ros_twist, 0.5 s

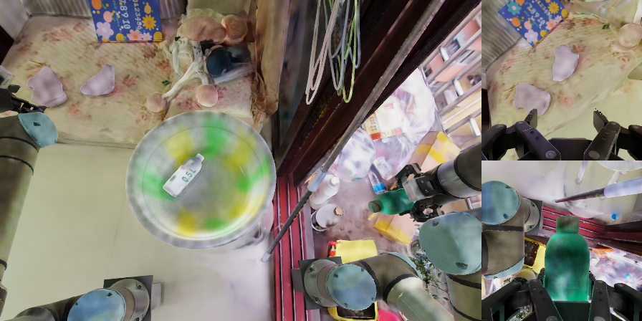R 197 -457 754, 0 0 -100, 99 13 0, 55. L 589 549 727, 59 -2 -81, -56 -73 -39, 83. Camera 81 4 1362, 39 -9 -92, -9 -99 5

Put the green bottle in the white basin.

right_twist: {linear: {x: 0.012, y: 0.272, z: 0.049}, angular: {x: 0.01, y: -0.01, z: 0.11}}
right_gripper: {position: 0.015}
left_twist: {linear: {x: 0.000, y: 0.000, z: 0.000}, angular: {x: 0.00, y: 0.00, z: 0.00}}
left_gripper: {position: 0.083}
